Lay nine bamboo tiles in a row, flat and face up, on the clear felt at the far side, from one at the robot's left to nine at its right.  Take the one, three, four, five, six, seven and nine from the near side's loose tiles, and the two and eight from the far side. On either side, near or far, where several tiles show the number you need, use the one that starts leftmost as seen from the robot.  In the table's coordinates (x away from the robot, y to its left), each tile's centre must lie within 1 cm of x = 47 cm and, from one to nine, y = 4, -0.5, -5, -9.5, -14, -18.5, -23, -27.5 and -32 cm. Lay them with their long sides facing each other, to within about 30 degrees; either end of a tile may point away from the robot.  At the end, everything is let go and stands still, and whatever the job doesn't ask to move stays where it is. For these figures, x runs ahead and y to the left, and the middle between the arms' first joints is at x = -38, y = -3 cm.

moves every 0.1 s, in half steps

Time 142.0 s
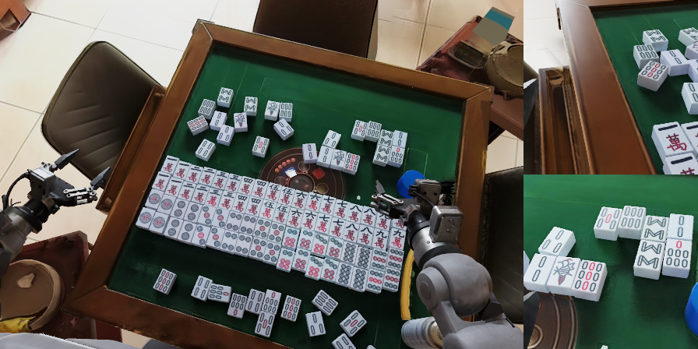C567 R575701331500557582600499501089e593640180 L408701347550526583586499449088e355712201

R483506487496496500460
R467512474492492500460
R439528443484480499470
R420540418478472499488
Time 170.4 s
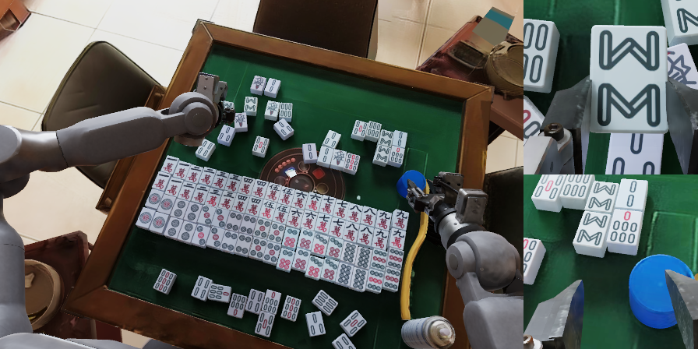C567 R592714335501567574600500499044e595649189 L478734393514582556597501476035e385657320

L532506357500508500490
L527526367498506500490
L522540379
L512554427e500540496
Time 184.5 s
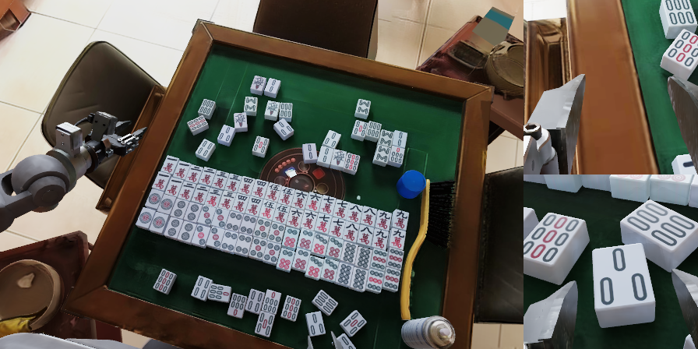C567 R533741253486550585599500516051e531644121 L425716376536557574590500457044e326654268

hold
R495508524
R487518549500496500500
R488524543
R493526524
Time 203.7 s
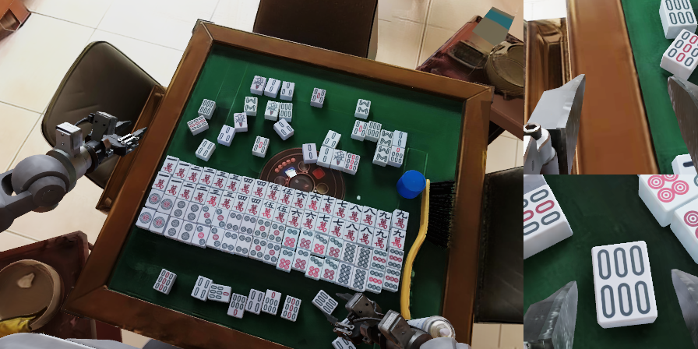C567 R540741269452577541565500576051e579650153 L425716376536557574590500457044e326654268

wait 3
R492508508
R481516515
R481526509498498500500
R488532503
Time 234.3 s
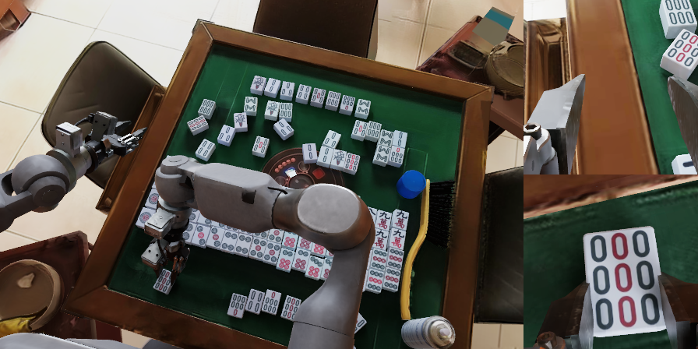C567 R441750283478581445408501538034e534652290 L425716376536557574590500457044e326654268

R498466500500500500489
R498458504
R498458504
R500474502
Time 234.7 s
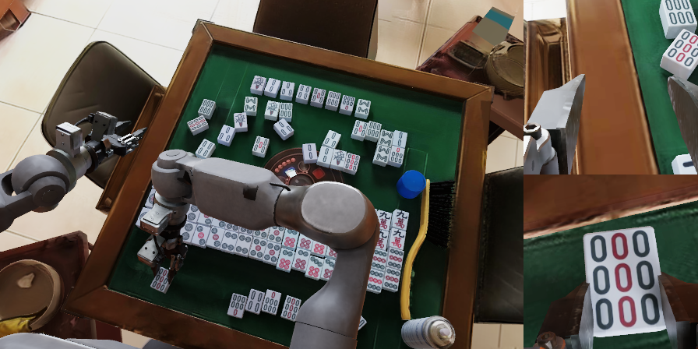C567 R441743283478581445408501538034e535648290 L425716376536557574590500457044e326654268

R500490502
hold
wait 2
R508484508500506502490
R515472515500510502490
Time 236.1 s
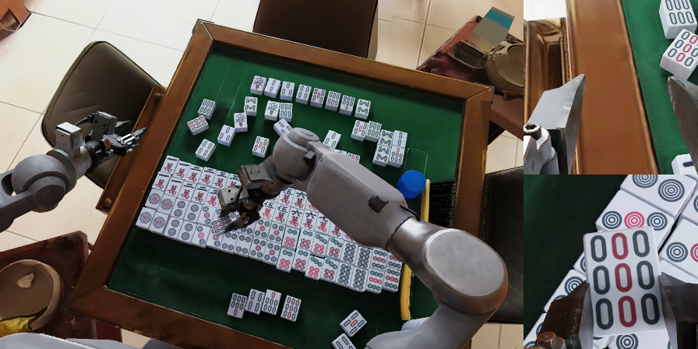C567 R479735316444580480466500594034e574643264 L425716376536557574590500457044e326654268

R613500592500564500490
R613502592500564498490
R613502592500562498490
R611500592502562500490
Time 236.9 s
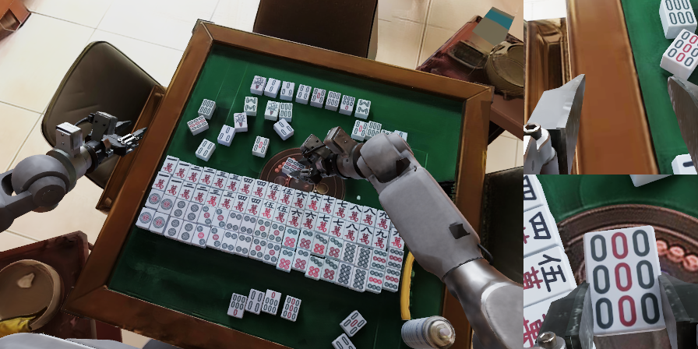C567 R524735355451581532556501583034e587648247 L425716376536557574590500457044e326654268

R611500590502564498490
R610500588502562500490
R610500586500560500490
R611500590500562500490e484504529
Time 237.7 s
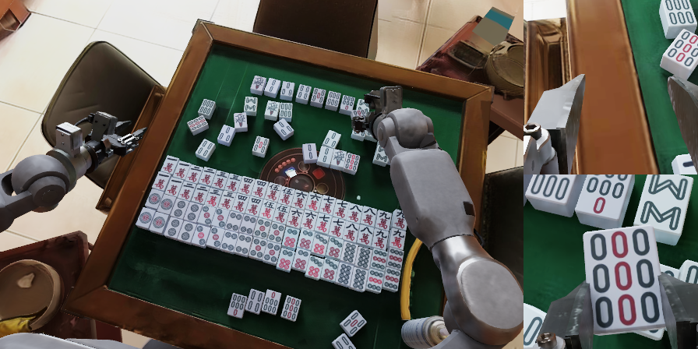C567 R571736392497581559600500505034e579654258 L425716376536557574590500457044e326654268

R600518587500558500490
R600526581500556500490e405524595
R565540550500536498490
R535552522500516496490
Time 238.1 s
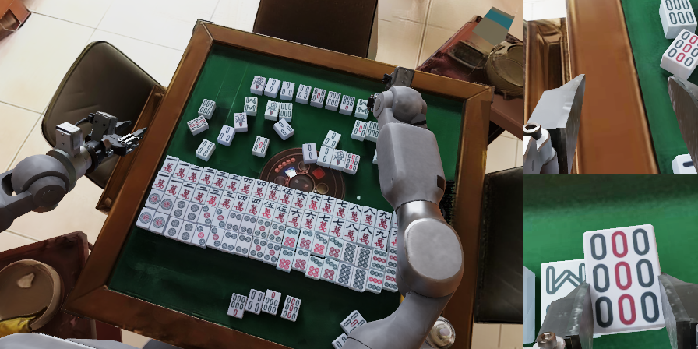C567 R586741405515581557597501474034e566659273 L425716376536557574590500457044e326654268

R512554503
R506544498
R500526500
R500516500e492494508
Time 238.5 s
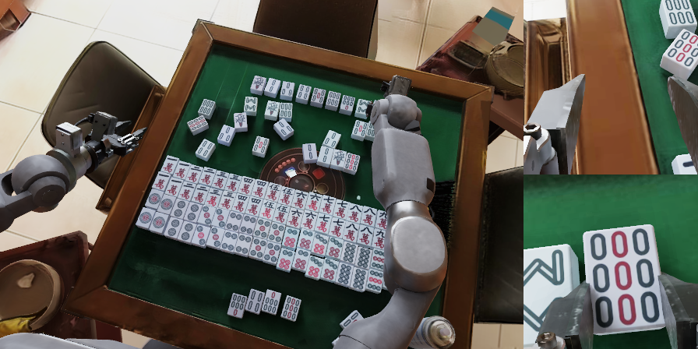C567 R587749405515581557596501472034e562663275 L425716376536557574590500457044e326654268

R500510500e494488508
R506502500
R506498502
R500498504
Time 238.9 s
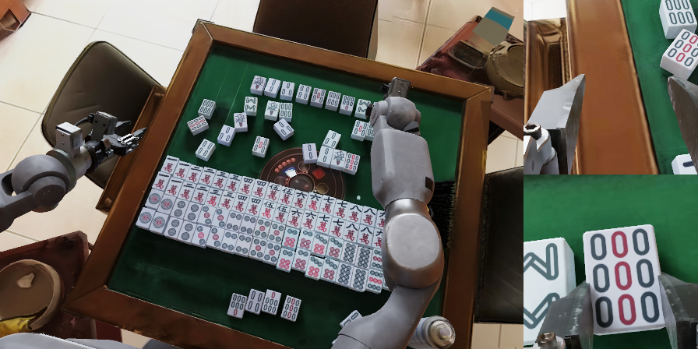C567 R588750405516581556596501472034e562662276 L425716376536557574590500457044e326654268

R500498504500498498514
R500498502500498498508
R500498500500500498505
R500498500
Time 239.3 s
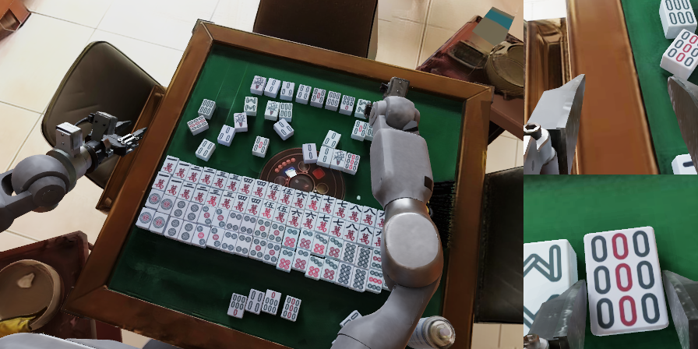C567 R587750405516581556596500473042e561662276 L425716376536557574590500457044e326654268

R500500502e496490504
Re496492504
R504498500
hold
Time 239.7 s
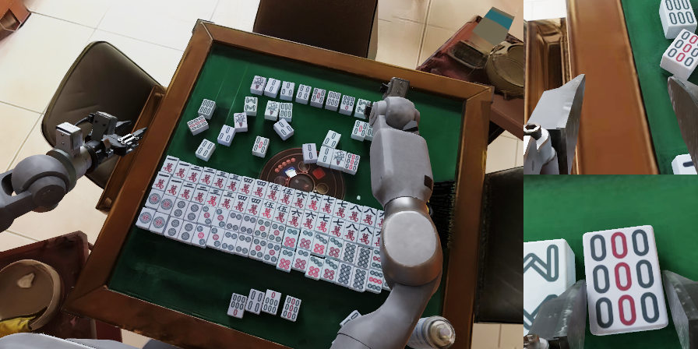C567 R587750405516581556596500473042e561660276 L425716376536557574590500457044e326654268

hold
R502490502
R502484502
R502460496
R503440490
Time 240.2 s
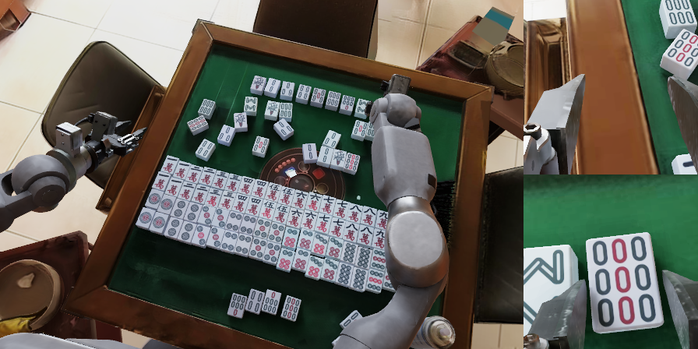C567 R588745404517581556596499473042e565657273 L425716376536557574590500457044e326654268

R504426458506494500500
R504426424508490500500
R508438386508488498500e607424371
R503442374510486499500e594434357
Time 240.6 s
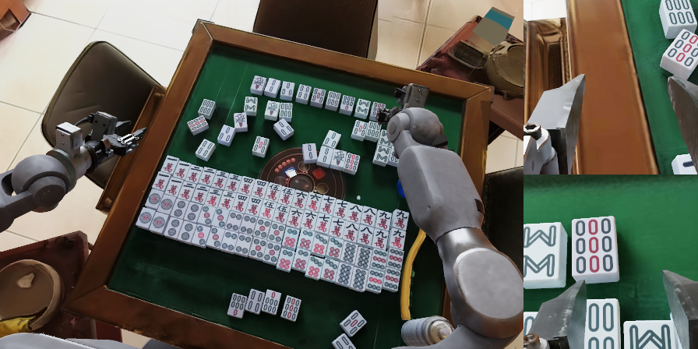C567 R589731388514577562598500479042e582646254 L425716376536557574590500457044e326654268

R501454360510484499500
R507458358510486499500
R503460358510486501500
R501456362512484501500
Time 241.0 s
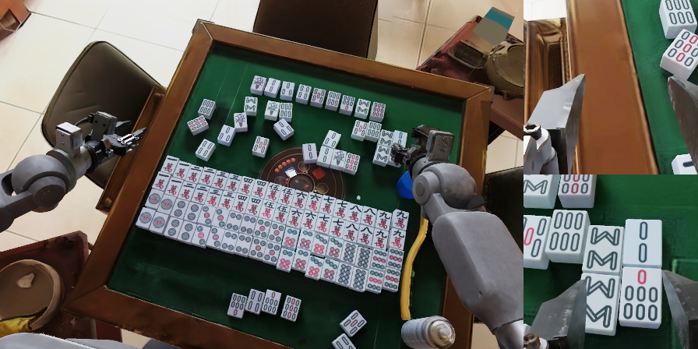C567 R592722360508572569599499490042e595642221 L425716376536557574590500457044e326654268

R503458366512486501500
R503460368510488503500
R501468402508492502500
R503476436506496502500
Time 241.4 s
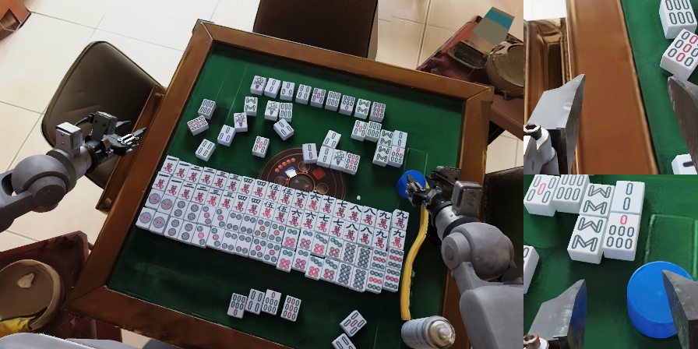C567 R593715337502568574600500497042e596648193 L425716376536557574590500457044e326654268

R498486470
R500492492
hold
hold
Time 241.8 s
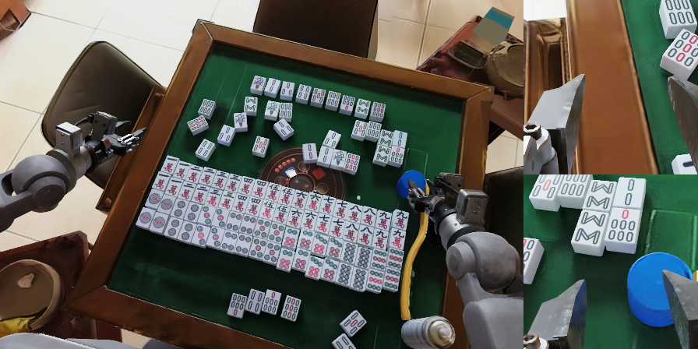C567 R593714335502567574600500498042e595649188 L425716376536557574590500457044e326654268

hold
hold
hold
hold
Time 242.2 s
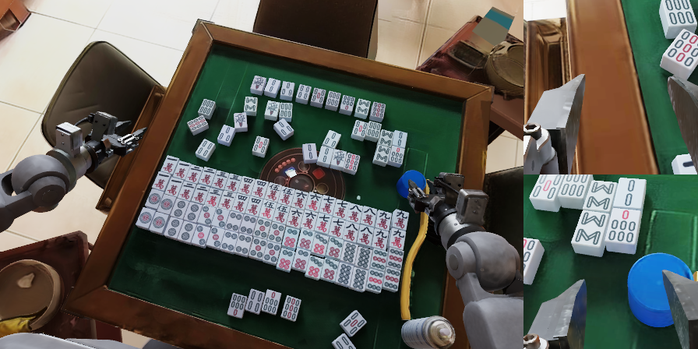C567 R593714335502567574600500498042e595649188 L425716376536557574590500457044e326654268

hold
hold
hold
hold
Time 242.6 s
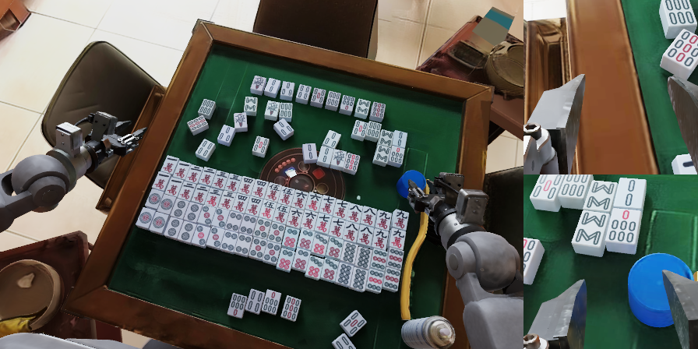C567 R593714335502567574600500498042e595649188 L425716376536557574590500457044e326654268

hold
hold
hold
hold
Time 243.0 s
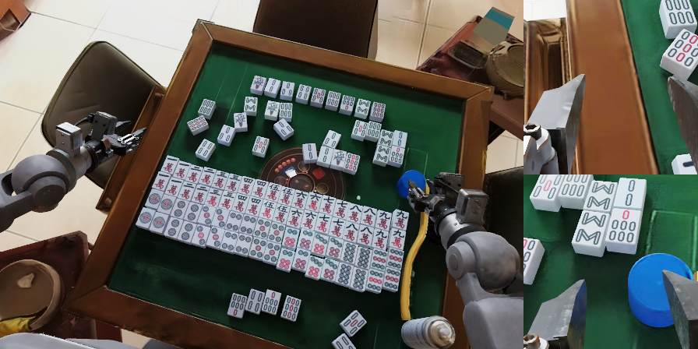C567 R593714335502567574600500498042e595649188 L425716376536557574590500457044e326654268

done
